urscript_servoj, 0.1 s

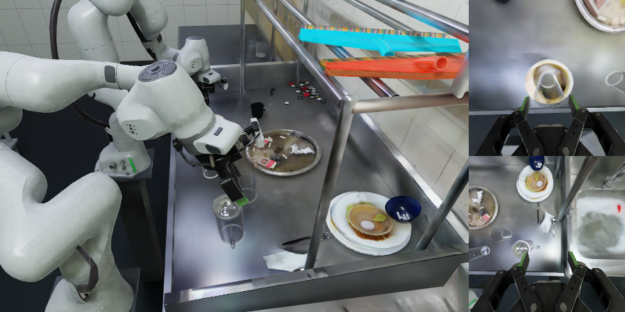R joints 148 68 -140 -162 48 122 -26, 374 -242 335, 46 1 -89, 4 -100 1, 87. L joints 53 -10 -20 -160 -15 153 47, 331 526 120, 10 0 -99, 0 -100 0, 87. Camera 284 -774 850, 11 79 -61, 99 -13 1
servoj([2.5759, 1.1898, -2.4494, -2.8275, 0.8411, 2.1271, -0.4604]) # right
rq_move(1) # right
servoj([0.9198, -0.1822, -0.3462, -2.7872, -0.2616, 2.6769, 0.8208]) # left
rq_move(1) # left

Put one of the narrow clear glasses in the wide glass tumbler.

servoj([2.5382, 1.2257, -2.4976, -2.8300, 0.8288, 2.0907, -0.5032]) # right
servoj([0.9267, -0.1375, -0.3566, -2.7852, -0.2390, 2.7253, 0.8031]) # left
rq_move(0) # left
